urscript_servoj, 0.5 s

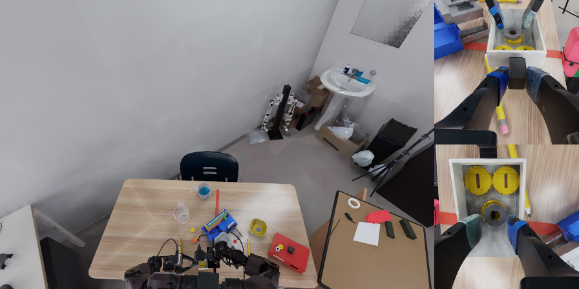R joints 30 21 -72 95 29 29 -58, 173 28 69, -4 30 -95, 99 12 0, 22. L joints -19 -44 71 49 4 -27 -68, 159 104 66, 13 -96 -26, -99 -14 0, 16. Camera -66 -15 1238, 67 3 -74, 5 -100 1
servoj([0.5163, 0.3653, -1.2649, 1.6601, 0.5117, 0.5091, -1.0036]) # right
rq_move(192) # right
servoj([-0.3351, -0.7690, 1.2430, 0.8609, 0.0617, -0.4707, -1.1838]) # left
rq_move(210) # left

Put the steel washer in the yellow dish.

servoj([0.5239, 0.3727, -1.2472, 1.7094, 0.5505, 0.5008, -1.0681]) # right
rq_move(255) # right
servoj([-0.3311, -0.7729, 1.2419, 0.8733, 0.0584, -0.4655, -1.1792]) # left
rq_move(255) # left
